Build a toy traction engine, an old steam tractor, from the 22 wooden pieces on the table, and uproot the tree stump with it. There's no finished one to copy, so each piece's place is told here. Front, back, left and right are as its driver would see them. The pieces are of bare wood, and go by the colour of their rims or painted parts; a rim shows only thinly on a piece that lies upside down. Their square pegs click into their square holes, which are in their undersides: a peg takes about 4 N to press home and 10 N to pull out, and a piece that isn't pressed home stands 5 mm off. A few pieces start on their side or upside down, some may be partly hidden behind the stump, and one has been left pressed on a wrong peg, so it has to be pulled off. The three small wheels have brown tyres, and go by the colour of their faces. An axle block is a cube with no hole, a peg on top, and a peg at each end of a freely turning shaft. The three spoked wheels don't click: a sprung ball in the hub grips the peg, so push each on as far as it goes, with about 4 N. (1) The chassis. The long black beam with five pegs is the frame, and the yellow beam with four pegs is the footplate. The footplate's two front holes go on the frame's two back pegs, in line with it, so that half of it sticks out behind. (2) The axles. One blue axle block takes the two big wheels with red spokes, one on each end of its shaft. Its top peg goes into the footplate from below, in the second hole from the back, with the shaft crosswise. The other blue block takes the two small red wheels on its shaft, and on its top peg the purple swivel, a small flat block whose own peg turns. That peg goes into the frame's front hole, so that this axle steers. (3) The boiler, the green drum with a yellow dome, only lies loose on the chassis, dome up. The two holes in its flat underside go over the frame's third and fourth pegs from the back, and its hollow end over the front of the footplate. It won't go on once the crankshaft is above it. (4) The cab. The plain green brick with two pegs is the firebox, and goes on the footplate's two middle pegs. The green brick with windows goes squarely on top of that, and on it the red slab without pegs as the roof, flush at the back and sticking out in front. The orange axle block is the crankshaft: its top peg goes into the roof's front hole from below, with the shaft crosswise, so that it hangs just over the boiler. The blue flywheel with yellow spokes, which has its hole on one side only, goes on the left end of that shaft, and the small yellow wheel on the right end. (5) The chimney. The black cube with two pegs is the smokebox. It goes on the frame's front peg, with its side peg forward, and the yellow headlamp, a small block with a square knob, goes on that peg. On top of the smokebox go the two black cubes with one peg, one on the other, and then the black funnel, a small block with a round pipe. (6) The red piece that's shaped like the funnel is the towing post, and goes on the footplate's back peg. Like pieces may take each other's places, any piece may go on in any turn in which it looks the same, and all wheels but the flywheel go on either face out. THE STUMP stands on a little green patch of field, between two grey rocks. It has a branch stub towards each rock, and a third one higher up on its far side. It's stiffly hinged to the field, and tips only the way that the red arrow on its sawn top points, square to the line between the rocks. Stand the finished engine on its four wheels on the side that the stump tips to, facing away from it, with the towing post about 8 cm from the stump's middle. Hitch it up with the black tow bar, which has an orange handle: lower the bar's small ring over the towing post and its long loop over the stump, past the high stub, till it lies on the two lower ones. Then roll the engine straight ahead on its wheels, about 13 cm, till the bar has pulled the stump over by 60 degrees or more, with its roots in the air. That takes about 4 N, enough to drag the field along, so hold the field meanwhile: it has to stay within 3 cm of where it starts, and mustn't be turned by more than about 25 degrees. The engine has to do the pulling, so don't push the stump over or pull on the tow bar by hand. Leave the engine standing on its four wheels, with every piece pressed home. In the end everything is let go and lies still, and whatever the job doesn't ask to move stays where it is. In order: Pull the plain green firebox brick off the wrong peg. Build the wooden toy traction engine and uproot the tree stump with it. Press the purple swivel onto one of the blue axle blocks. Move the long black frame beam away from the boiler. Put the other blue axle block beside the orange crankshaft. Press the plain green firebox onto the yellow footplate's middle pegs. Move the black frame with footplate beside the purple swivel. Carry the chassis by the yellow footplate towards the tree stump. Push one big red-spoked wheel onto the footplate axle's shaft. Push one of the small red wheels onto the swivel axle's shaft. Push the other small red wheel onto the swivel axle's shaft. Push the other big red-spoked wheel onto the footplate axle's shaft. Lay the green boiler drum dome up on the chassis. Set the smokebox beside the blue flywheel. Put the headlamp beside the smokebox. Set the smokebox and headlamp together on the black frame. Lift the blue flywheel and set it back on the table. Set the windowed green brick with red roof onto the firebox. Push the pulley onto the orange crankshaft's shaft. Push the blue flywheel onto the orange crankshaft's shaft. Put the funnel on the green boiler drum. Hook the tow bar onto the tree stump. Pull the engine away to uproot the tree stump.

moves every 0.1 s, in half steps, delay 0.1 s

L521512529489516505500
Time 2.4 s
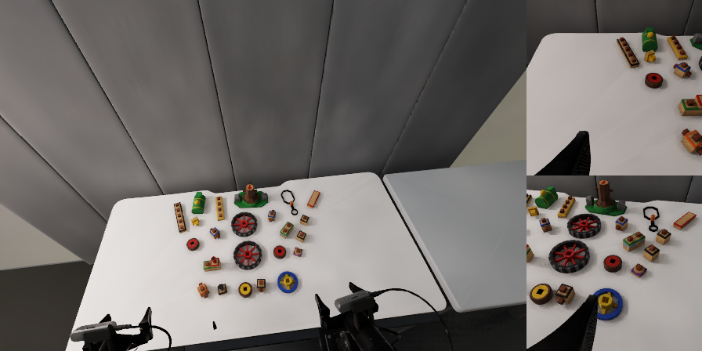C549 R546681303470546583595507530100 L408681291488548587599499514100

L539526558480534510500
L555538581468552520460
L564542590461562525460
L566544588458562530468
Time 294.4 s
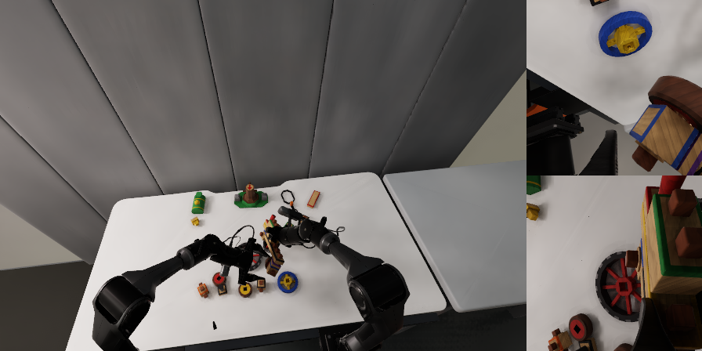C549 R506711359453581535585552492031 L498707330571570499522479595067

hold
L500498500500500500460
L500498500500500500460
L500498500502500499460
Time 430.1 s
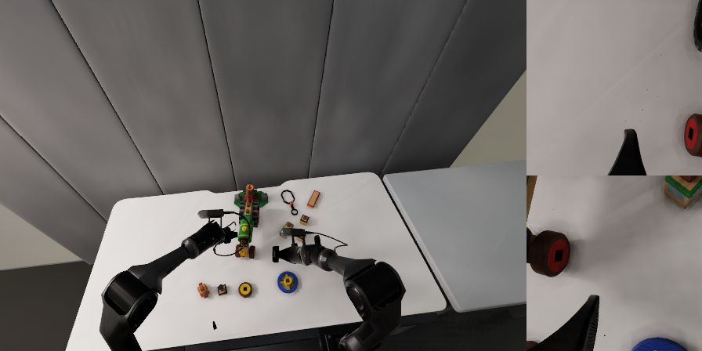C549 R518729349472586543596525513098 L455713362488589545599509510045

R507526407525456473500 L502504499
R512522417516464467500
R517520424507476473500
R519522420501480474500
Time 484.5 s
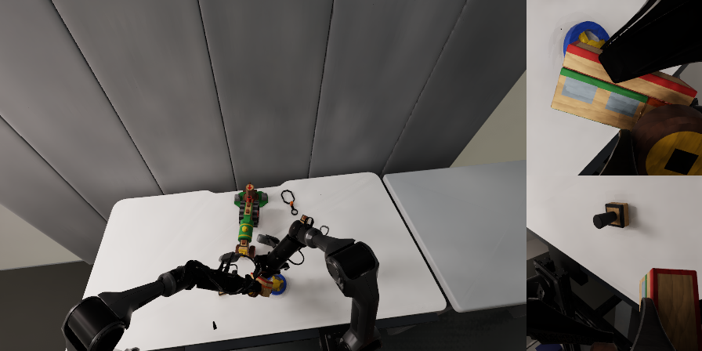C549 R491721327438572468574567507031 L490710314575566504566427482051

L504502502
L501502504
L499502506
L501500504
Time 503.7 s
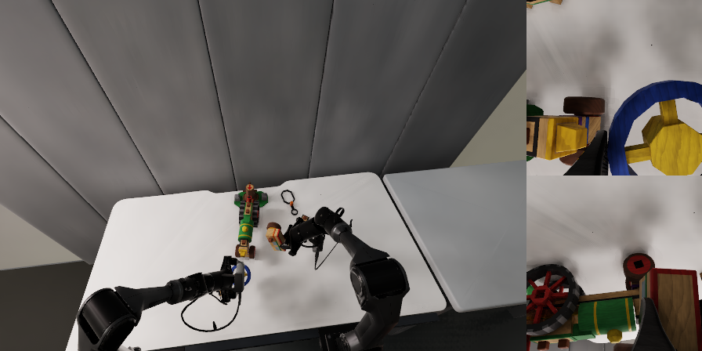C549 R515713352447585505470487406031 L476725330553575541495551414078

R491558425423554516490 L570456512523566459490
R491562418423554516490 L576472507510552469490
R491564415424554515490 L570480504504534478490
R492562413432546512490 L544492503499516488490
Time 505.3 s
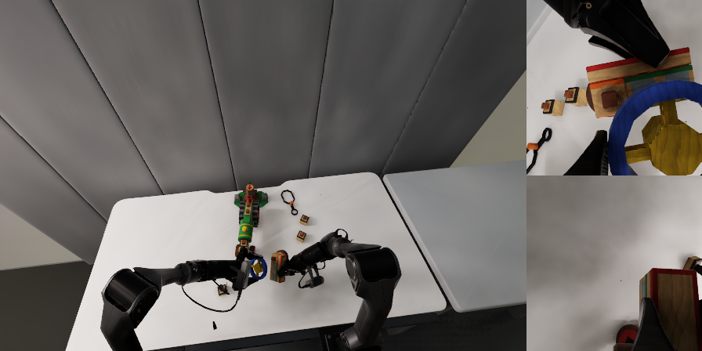C549 R513729331434573484437434459031 L493721334581555523477564427078

R498498497
hold
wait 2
L512490506
L523482515
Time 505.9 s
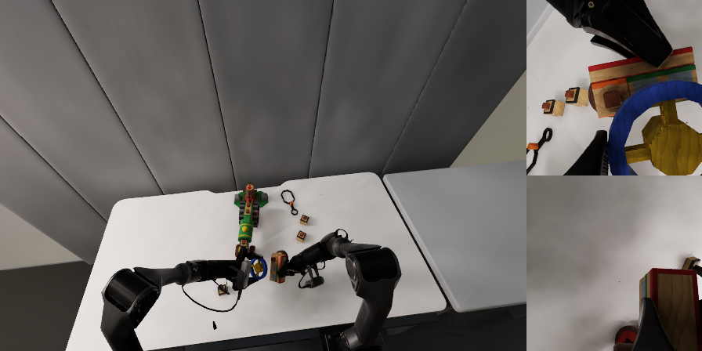C549 R513729331434573484437434459031 L493721334581554523478565427078

L531476520
L532480521
L526486516
L521492512
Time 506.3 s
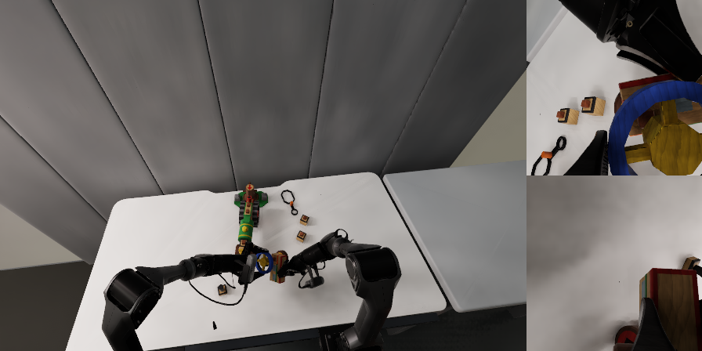C549 R513729331434573484437434459031 L499716338582552523479566428078

L512500506
L508508504
L502512503
L502512503
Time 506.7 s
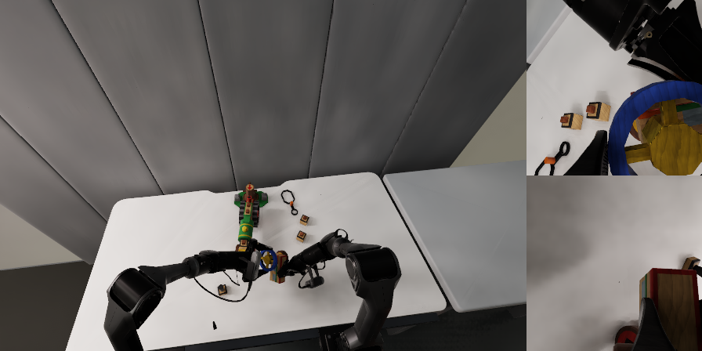C549 R513729330434573484437434459031 L502715339582553523479565427078

L501510504
L501508504
L500506503
L497506502
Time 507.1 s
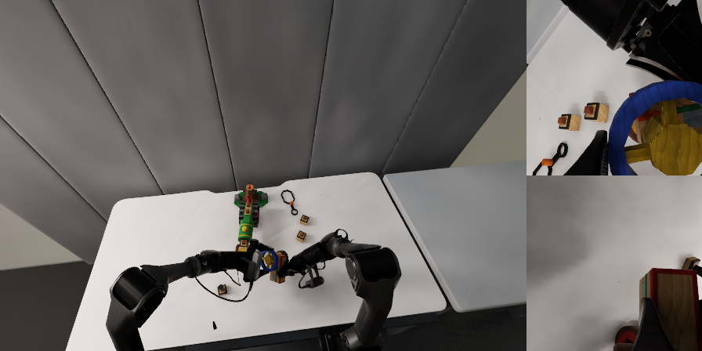C549 R513729330434573484437434459031 L502716339582553523478565427078

L497506502
L495506503
L497504502
hold
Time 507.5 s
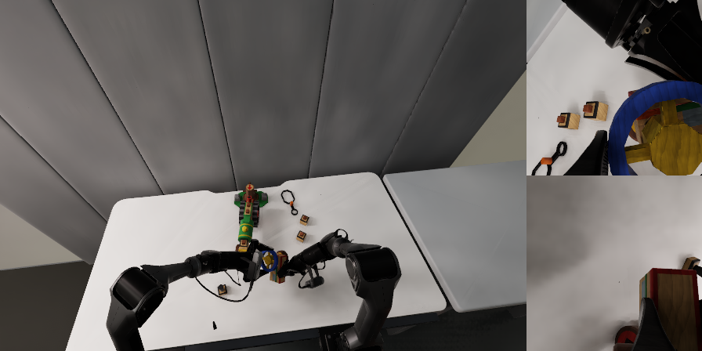C549 R513729330434573484437434459031 L502717339581554523478565427078

hold
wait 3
L501500502
hold
L503502500
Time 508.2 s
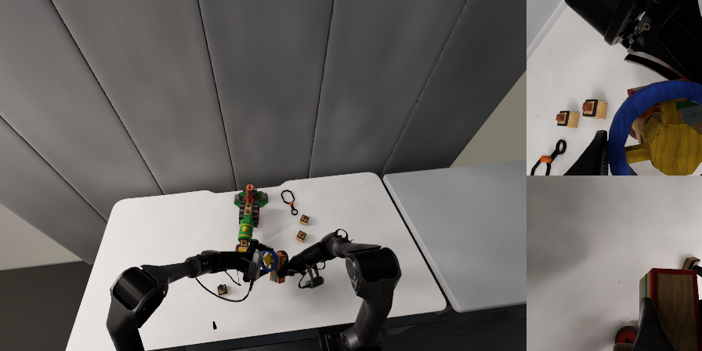C549 R513729330434573484437434459031 L502717339581554523478565427078

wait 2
L501502502
hold
L502502503
L502502503
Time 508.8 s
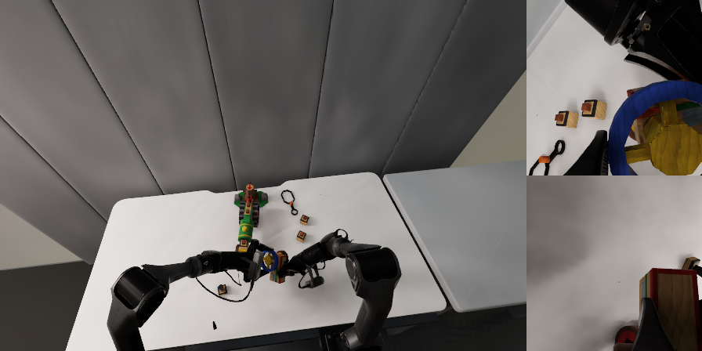C549 R513729330434573484437434459031 L502717339581554523478564427078

L502502503
L504504502
L503504500
L501504502
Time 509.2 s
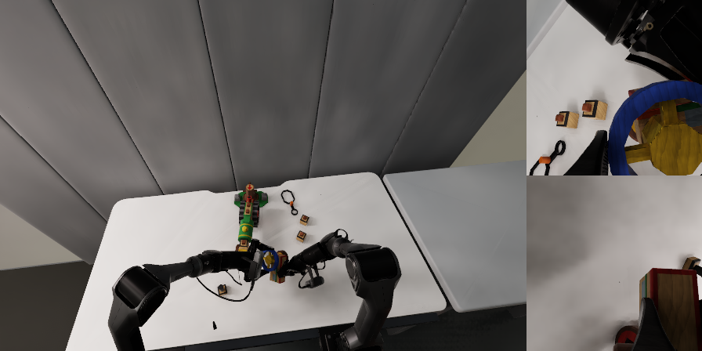C549 R513729331434573484437434459031 L503717340581554523478564427078

hold
hold
hold
R494494495500496503490 L501506502
R489488488499494506490 L505512504498498501490
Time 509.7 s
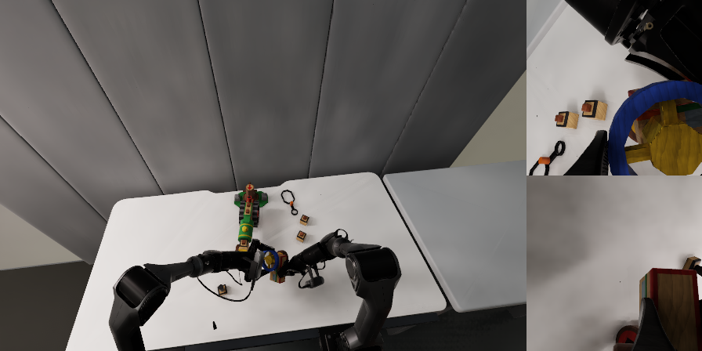C549 R513729331434573484437434459031 L503718340581554523478564427078

R484484484497492507490 L506516505
R480480480497490510490 L508520504
R480480480500488510490 L505518504
R482482481500488510490 L501514502
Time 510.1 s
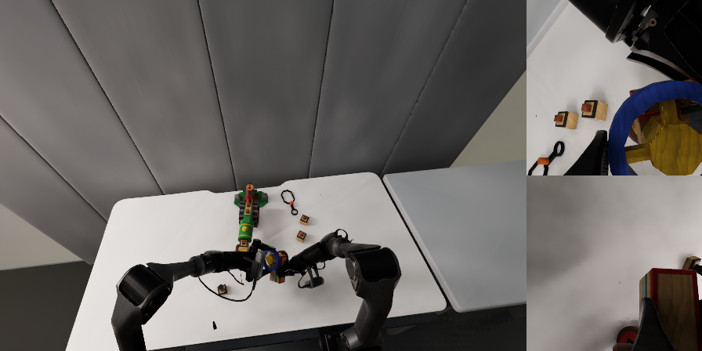C549 R513729330434573484436434461031 L504719340581554524479564426078

R483482483500488510490 L500512500
R483482483500488510490 L500512500
R483482483500488510490 L500512500
R483482483500488510490 L500512500
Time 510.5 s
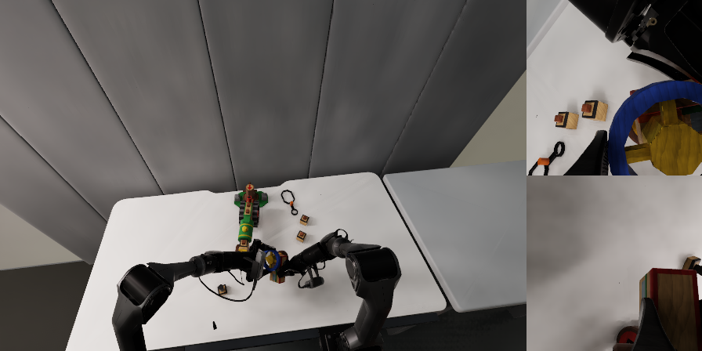C549 R513729330434573484436434461031 L504719340581554524479565427078

R483482483500488510490 L500510500
R483482483499490508490 L500512500
R484484484499490508490 L500512500
R484484484499490508490 L500512500
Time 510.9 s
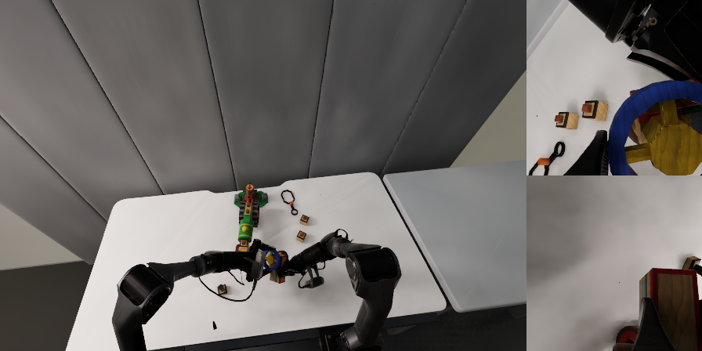C549 R513729330434573484437434460031 L504719340581554524479565427078

R484484484499490508490 L500512500
R484484484499490508490 L500510500
R484484484499490508490 L500512500
R484484484499490508490 L500512500
R484484484499490508490 L500512500
R484484484499490508490 L500512500
R484484484499490508490 L500512500
R495494493500496503490 L498504501
R505502504499502498490 L497494502
R504502502 L497496502498500501514
L497498502498500501513
L497498502500500500511
R510508515501508494490 L496498501
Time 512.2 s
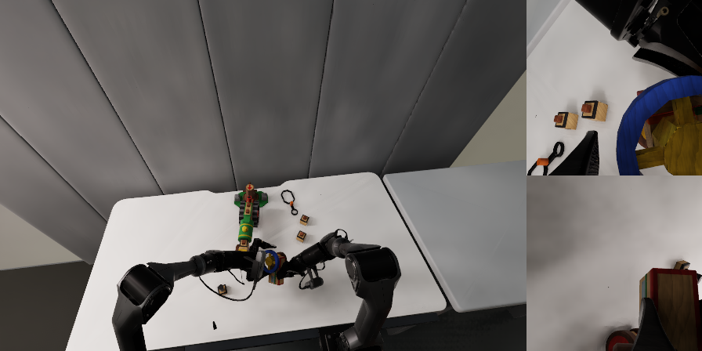C549 R512727328432571480440431459031 L504719341581554523479564426090

R513510518503510493490 L496498501
R513510518503510493490 L496500501
R512510516503508493490 L496500501
R509508513503506493490
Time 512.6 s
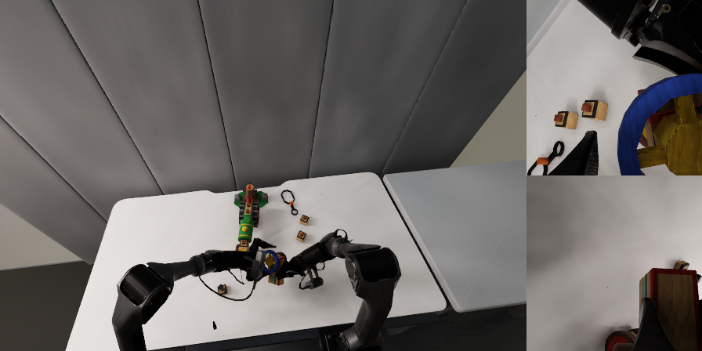C549 R512728329433571481439432459031 L504719341581554524479564426090

R507506510502506496490
R503502505
hold
hold
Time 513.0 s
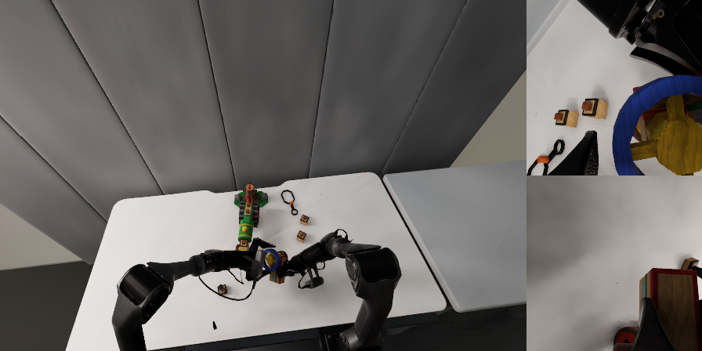C549 R513728330434573483437434460031 L504719341581554524479564426090

hold
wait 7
L486490498
L471482494
L456470490
